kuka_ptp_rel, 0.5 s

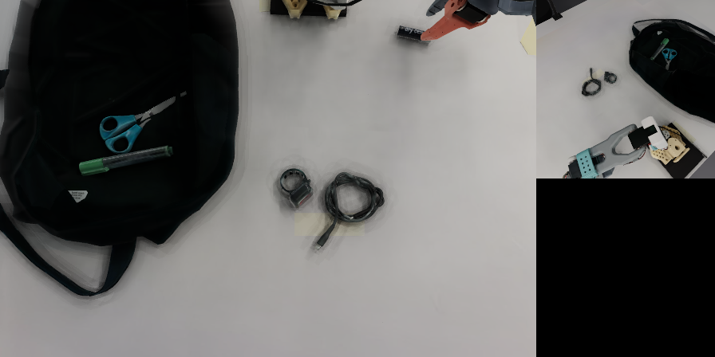R joints -75 21 -2 95 -81, 49 154 43, -11 -39 -91, -98 18 4, 29. Camera 380 -23 534, -20 -5 -98, -6 100 -4

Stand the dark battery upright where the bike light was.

PTP_REL {A1 0.73, A2 9.82, A3 -2.10, A4 -3.29, A5 -0.22}
GRIP(28.0)
